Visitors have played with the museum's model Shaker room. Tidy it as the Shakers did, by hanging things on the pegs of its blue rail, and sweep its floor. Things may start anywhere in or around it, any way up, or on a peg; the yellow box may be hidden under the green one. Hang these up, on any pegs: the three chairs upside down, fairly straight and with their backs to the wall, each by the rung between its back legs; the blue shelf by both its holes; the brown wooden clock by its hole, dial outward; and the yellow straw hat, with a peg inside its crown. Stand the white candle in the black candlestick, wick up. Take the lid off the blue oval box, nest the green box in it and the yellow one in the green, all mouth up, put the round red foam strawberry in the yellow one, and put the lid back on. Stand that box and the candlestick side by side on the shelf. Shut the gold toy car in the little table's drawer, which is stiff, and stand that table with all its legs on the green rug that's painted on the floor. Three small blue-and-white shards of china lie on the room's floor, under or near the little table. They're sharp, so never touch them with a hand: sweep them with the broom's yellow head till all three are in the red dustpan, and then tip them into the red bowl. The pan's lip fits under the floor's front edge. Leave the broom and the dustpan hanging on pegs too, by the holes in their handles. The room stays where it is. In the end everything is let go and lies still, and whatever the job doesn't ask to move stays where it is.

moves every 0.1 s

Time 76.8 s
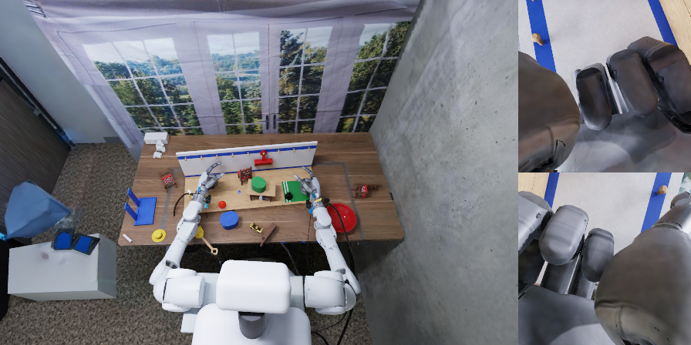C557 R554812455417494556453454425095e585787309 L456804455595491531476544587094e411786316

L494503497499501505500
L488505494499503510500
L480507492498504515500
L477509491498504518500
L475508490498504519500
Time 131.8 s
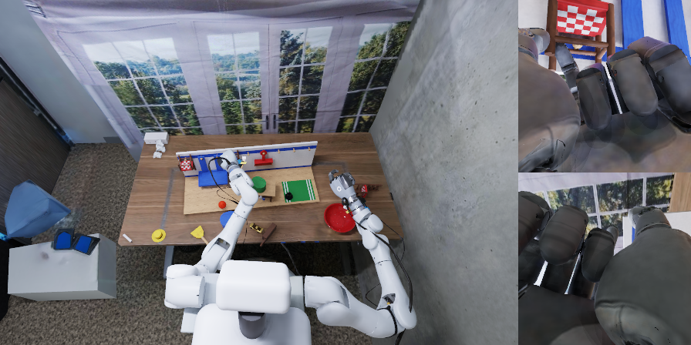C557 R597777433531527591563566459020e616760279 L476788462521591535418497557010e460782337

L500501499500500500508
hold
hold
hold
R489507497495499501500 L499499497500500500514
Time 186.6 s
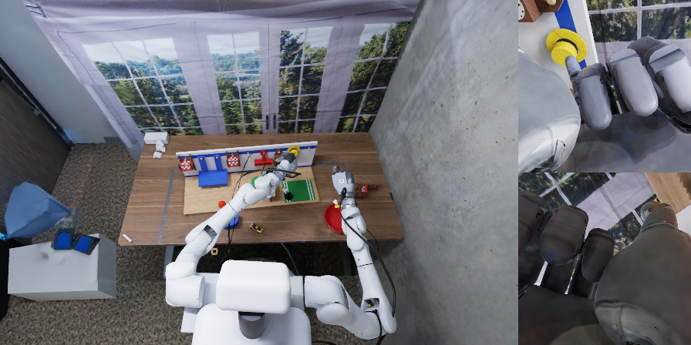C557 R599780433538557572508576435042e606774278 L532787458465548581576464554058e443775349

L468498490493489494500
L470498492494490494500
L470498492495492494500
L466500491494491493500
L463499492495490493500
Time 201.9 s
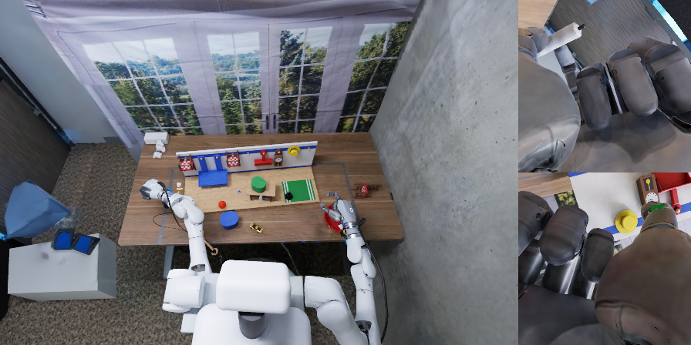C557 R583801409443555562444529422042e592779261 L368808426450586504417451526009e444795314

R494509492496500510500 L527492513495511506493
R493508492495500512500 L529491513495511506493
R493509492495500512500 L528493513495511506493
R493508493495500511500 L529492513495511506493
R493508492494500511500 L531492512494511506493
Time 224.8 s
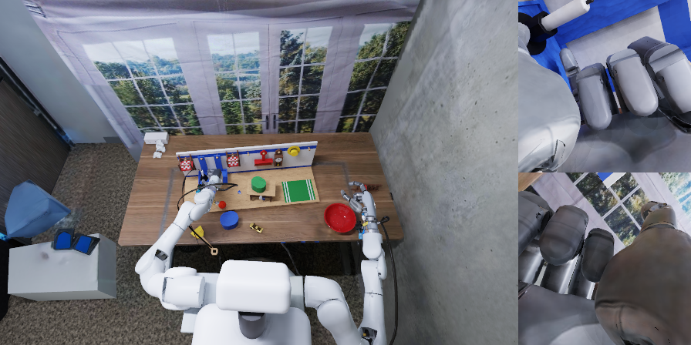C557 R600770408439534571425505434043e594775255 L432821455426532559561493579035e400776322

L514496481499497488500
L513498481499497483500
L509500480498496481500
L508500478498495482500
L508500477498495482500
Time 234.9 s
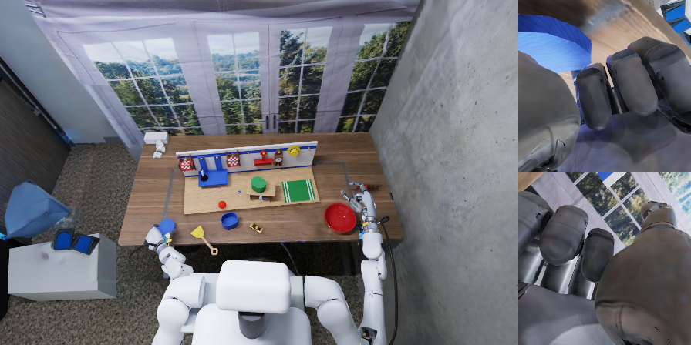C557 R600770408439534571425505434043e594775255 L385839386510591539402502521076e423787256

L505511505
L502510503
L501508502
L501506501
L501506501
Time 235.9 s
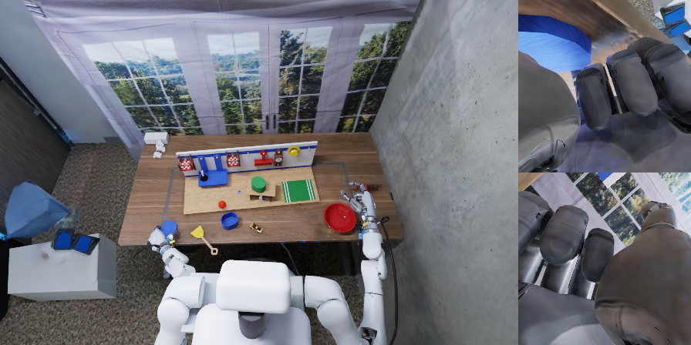C557 R600770408439534571425505434043e594775255 L386845387510591539402502520076e425788258

hold
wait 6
L500500501500500500515
L500500501500500500515
L499500500500500500513
hold
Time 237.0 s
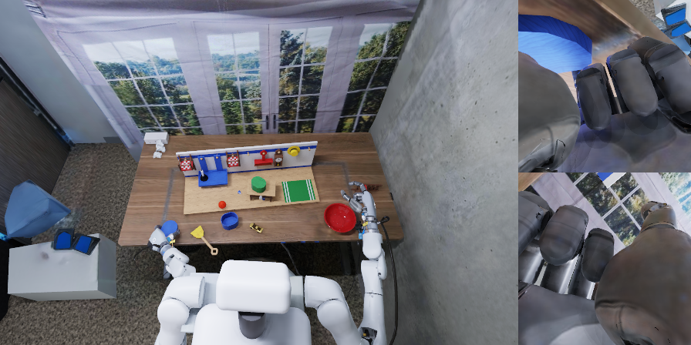C557 R600770408439534571425505434043e594775255 L386845387510591539402502520087e425789258

hold
hold
hold
R487505504499499499500 L499501499500500500505
R473511508498499498500 L499503498500500500505
R475508507 L499503497
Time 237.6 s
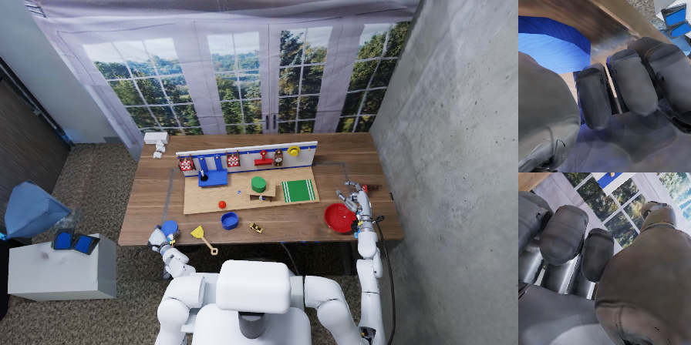C557 R595773410439536571426505433043e594776256 L386846387510591540402502520091e425788257

R474507507498497499500 L498496496
R470510509497498498500 L498489494
R464511509497497498500 L498485494
R473507506498497499500 L498489496
R475507507499498498508 L498485496501501502500
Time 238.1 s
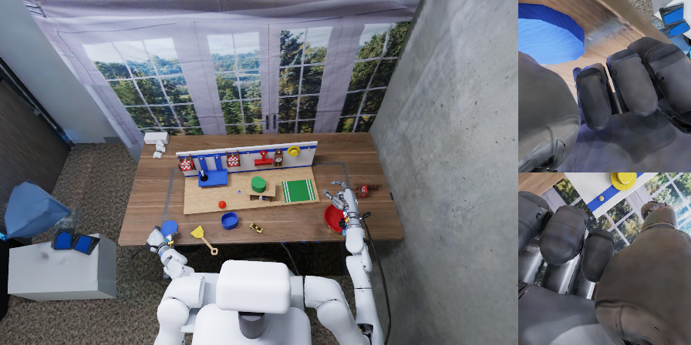C557 R583778413438541567428504431044e594777259 L386841385510591540402502520091e425787255

R470509508498499497508 L498480494501502503500
R463511509497497498500 L497476493501503504500
R472507506498497499500 L498483495501502503500
R473507506498498499511 L500479499502503505500
R469510508498498498511 L502472503504505506500
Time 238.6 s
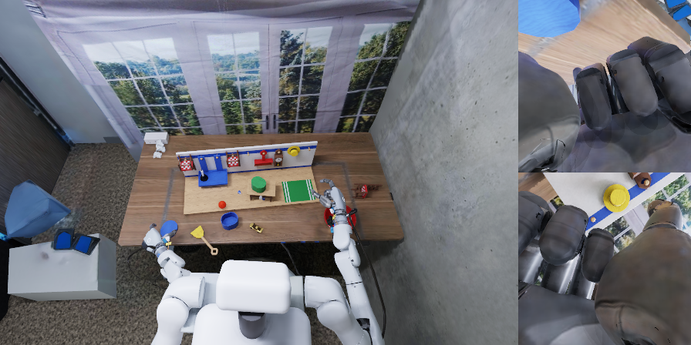C557 R569783417438546564429503429056e595779264 L385831383507590542403495525091e422783250

R463511509498497498505 L503466505505507507500
R473507506498498499500 L501477501503505506500
R472506506498498499512 L501476502502504506500
R469509507498498498512 L503471504503505506500
R463511508497497498505 L503465507505506507500
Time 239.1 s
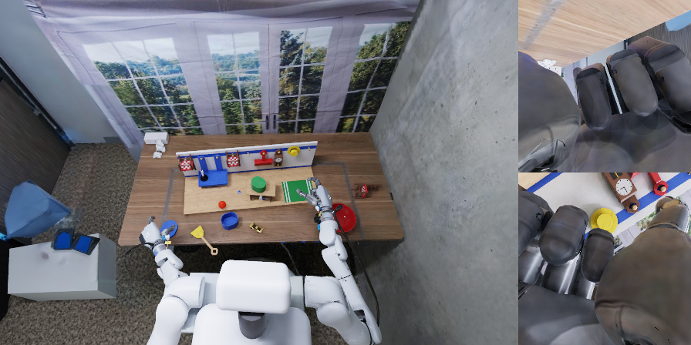C557 R555789421438551560432502427069e594782271 L387816385502588548407484533091e418779246

R473507505498498498500 L501477504503504506500
R472505505499498498511 L502477504502504506500
R468509507498498498511 L504471505503505506500
R462511507497497498506 L504465506505506507500
R473507506498498499500 L503476504503504506500
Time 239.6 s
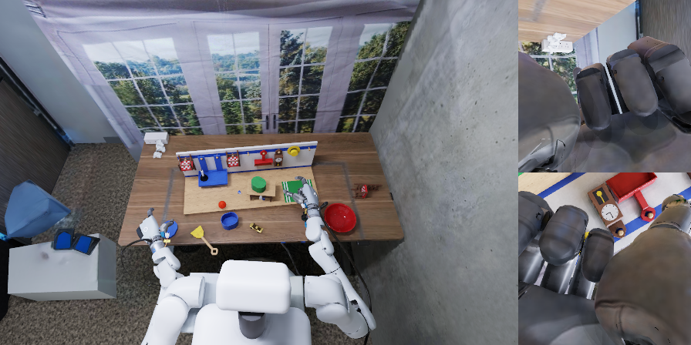C557 R541794424438556555434501425079e592785280 L388803388497584554412472539091e414775244

R473507506498498499506 L502477504502504506500
R470510507498498498506 L504472505503505506500
R463511507497497498500 L504465506504506508500
R473508505498498498500 L503476504503504506500
R473507506498498498500 L503476504503504506500
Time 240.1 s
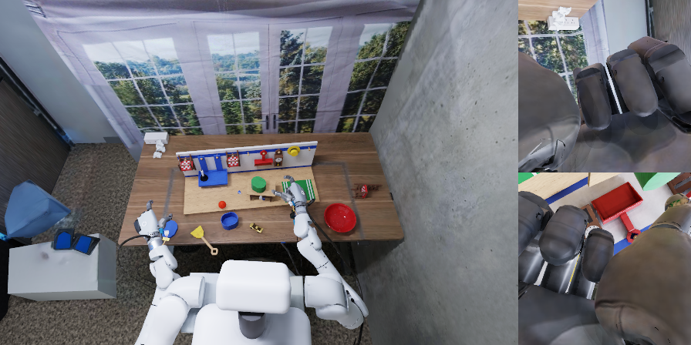C557 R528799428439560551436500423085e588788289 L390790390493581558419462544091e410772243

R472510507497499498500 L504474505503505506500
R470510506498498498500 L504472505504505506500
R474508505498498498500e493502520 L503477504503503505500
R485505503 L502487502501502503500
R488503504 L503488502501502503500
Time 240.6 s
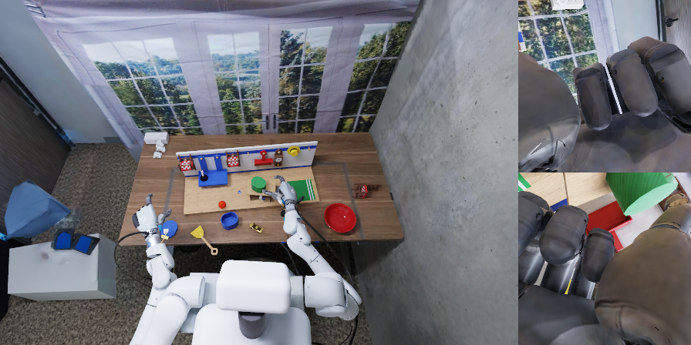C557 R517803430440564548437499422085e584790298 L391780392491577563424454546091e407769243

R489505505499500499500 L502489502501502503500
R489506504498499499500 L503488502502502503500
R490503503 L502490502501502503500
R493503503499500499500 L502492501
R493504503 L502492501501501502500
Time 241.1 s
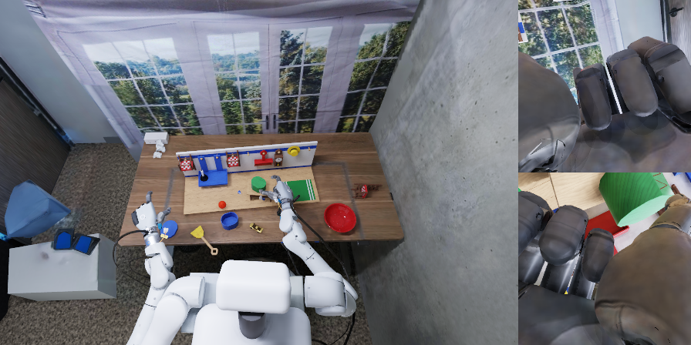C557 R513806432441566546438498422085e582790301 L392776392489576564427450547091e405768243

R493503503500499499500 L502492501
R493504503499499499500 L502492502501501502500
R495502502 L501493502
R497500501 L501496501
L501498500
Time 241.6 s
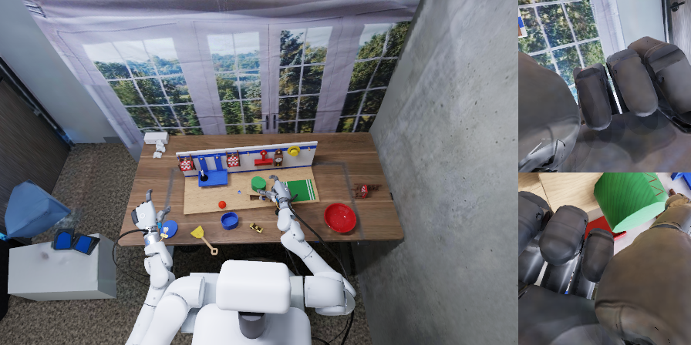C557 R511807433441567545438498421085e581791303 L392774393489575565428448547091e405768243

hold
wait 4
R493507505
R486514509500498500500
R484515509
R489513508
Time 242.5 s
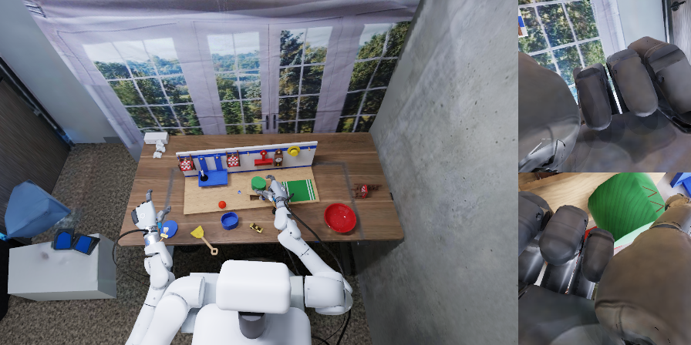C557 R507812436440567544440498420085e578791306 L393774393489575565429448547091e405768243

R493504505500500500479
R496497503500500500479
R498495502501500500460
R498497500501500500460
R499498500500500500460
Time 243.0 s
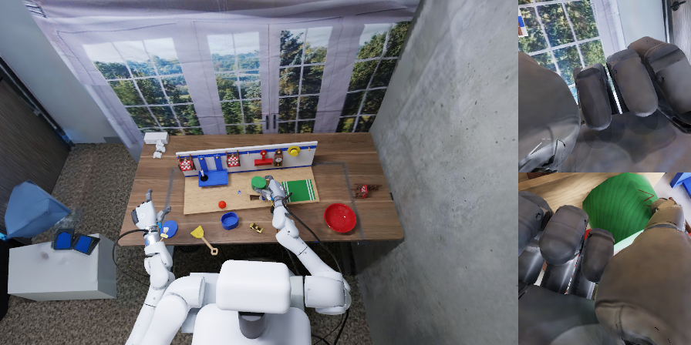C557 R505812437441567544439499420060e577791307 L393774393489575565429448547091e405768243

R499499500500500500460
R499498500500500500460
R499491500
R500482500
R499472500
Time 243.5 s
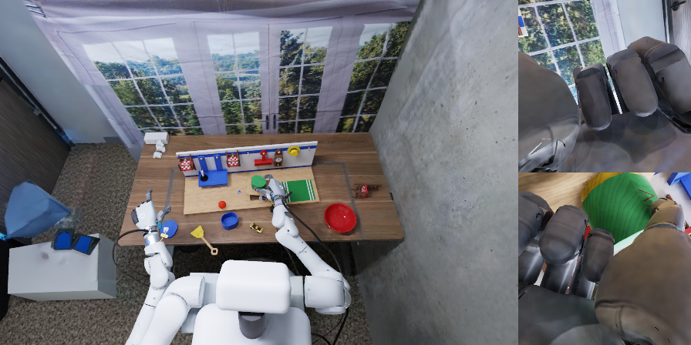C557 R505808437441568543439498421060e577791309 L393774393489575565429448547091e405768243

R500469501
R500468501
R500469501
R500480501
R500491501
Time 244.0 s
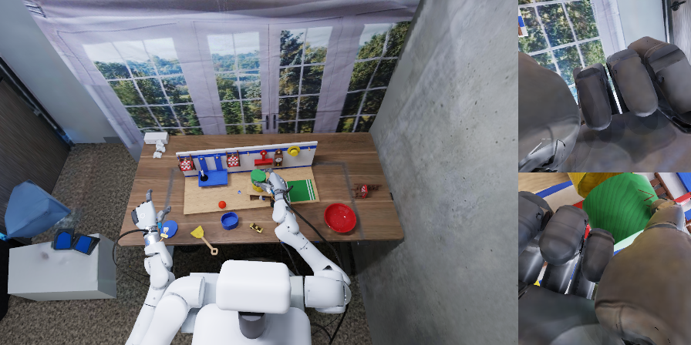C557 R505796437440567544439498421060e577789313 L393774393489575565429448547091e405768243

hold
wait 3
R499497499502498505490 L514500503502504500500
R498495497503496510490 L528501506504508500500
R502499496503496511490 L534505506504509499500
R503501495503496512490 L535507506504509499500
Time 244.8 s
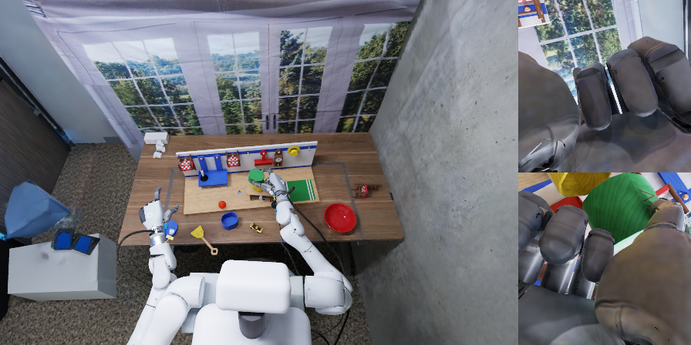C557 R502793435429556543446495416060e579791307 L404773395495571571434445551091e405768243

R502502495502497511490 L533506505503509499500
R502503495501497511490 L533505505503509499500
R500501494501496512490 L534504506504509500500
R500502493501497512490 L534505506504509500500
R501503493500497512490 L535504506504510499500
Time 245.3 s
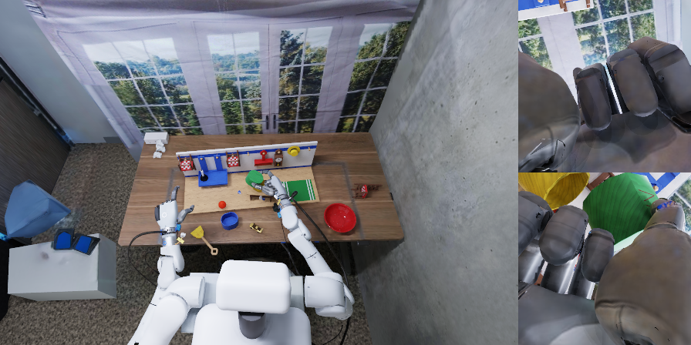C557 R501792432416538538454487412060e579792298 L421774397508565575443441557091e404769244

R500503492499497512490 L536503506505510499500
R501503493499497512490 L535503505505510499500
R499503492498496512490 L535504505504510499500
R500504492498497512490 L535503505504510499500
R501502493498497512490 L535502505505510500500
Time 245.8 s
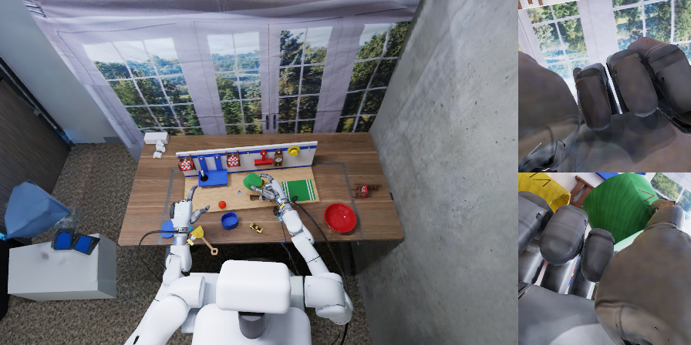C557 R499792427407519531465477409060e577793293 L439775398523558578453436561091e402771250

R500503492497497513490 L535503506505510500500
R501502493497497513490 L536503506505511499500
R501502493496497512490 L535502505505511499500
R501501494496497511490 L534502505505510500500
R500499493496497512490 L536502505505511500500
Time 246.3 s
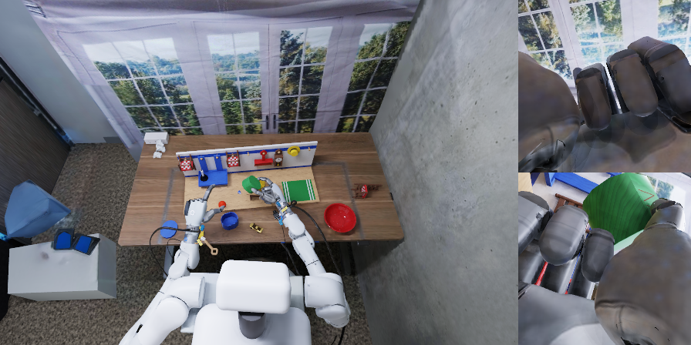C557 R498792423403499524478466409060e574794290 L457776400538551577464431563091e400776258

R501500493496497512490 L536502505505511499500
R501500493495496512490 L535502507505511500500
R501499493494496512490 L535502508505511500500
R501499495495497511490 L530501507505510500500
R500499494494496512490 L527503510505510500500
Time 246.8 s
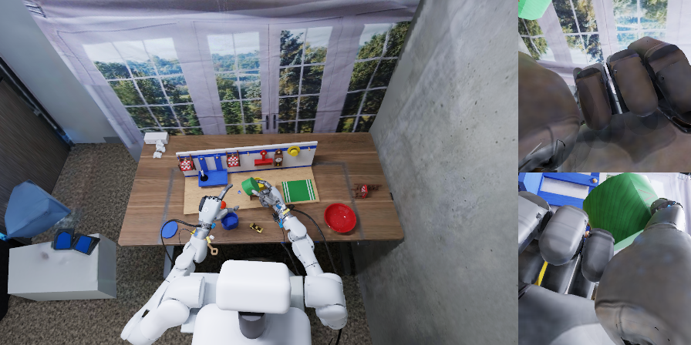C557 R497790419404479517494455411060e572795289 L474777402553544573476426562091e400780270

R500498493492496514490 L524505512504509500500
R501499495494498509490 L515503510503506500500
R500500494494497510490 L506500505
R500496493492495514490 L501500503
R499497493490494515490
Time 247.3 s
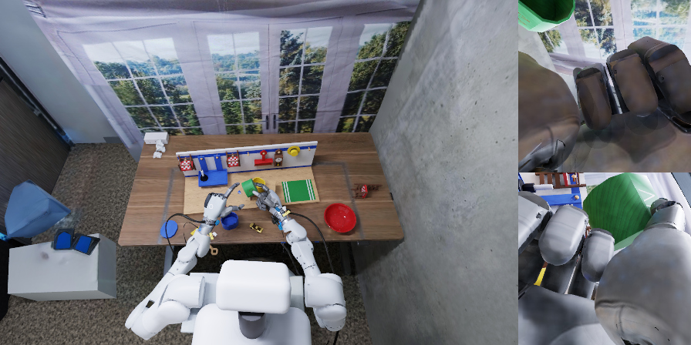C557 R496788416410459512514445417060e569795287 L479778404558541570480424561091e400783278

R500497493490494515490
R499497493490494515490
R499498494490495514490
R500499497493497509490
R500499497494497508490
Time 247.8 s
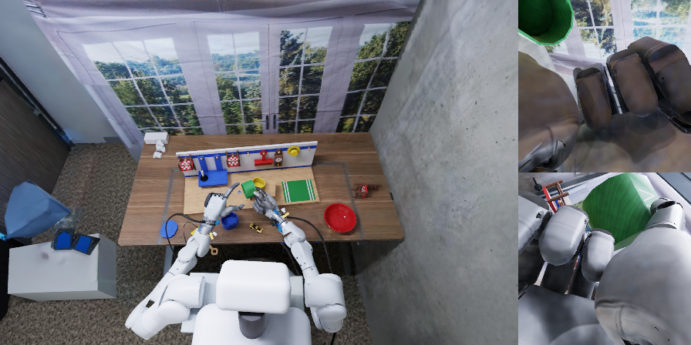C557 R495786412420441511535439428060e567795286 L479778405558541570480424561091e400783278

R500497496492496510490
R500498497493497509490
R500498497494497508490
R500497497493496509490e501500500
R500500498495498506490e502500500
